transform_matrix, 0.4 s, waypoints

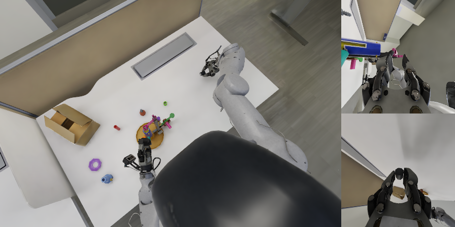R 511 -503 66, 37 26 -89, -92 20 -32, 22. L 360 57 212, 84 -45 29, -6 45 89, 20. Camera 189 17 1007, 24 -18 -95, -61 -79 0
right matrix: -0.097 -0.924 0.370 0.511 -0.944 0.203 0.259 -0.503 -0.315 -0.324 -0.892 0.066; gripper: 0.022
left matrix: 0.537 -0.065 0.841 0.360 0.766 0.454 -0.455 0.057 -0.352 0.889 0.294 0.212; gripper: 0.020

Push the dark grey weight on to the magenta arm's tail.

right matrix: -0.292 -0.668 0.684 0.558 -0.860 0.496 0.118 -0.581 -0.418 -0.554 -0.720 0.104; gripper: 0.004
left matrix: 0.574 -0.223 0.787 0.376 0.816 0.076 -0.573 0.104 0.068 0.972 0.226 0.201; gripper: 0.025
